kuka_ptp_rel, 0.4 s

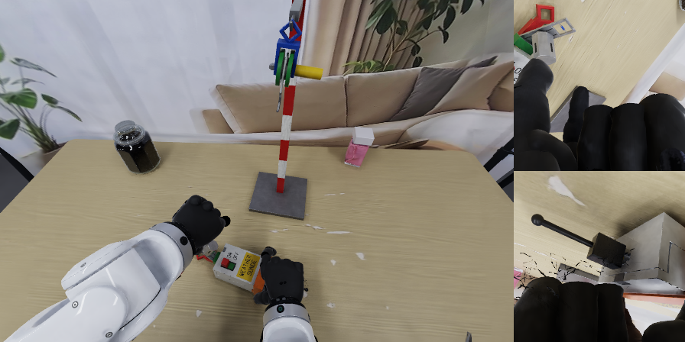R joints -103 -76 46 -102 -104 40 22, 352 -53 32, 31 31 -90, -92 33 -20, 80, tips -23 -88 213, -5 -198 208, -4 -128 129, 4 -129 100, 23 -132 101. L joints 88 -57 -56 -124 98 -11 -45, 403 112 153, 9 11 -99, 94 -33 5, 33, tips -18 138 197, -5 174 189, -21 139 96, -6 135 87, 10 128 81. Camera 161 -12 621, 68 1 -74, 0 -100 -1

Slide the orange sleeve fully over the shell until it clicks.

R: PTP_REL {A1 -2.13, A2 -1.76, A3 1.71, A4 1.30, A5 -1.31, A6 -0.77, A7 -3.90}
R: GRIP(36.7)
L: PTP_REL {A1 -2.51, A2 -0.46, A3 -1.71, A4 0.66, A5 -5.30, A6 -3.74, A7 -2.85}
L: GRIP(34.5)
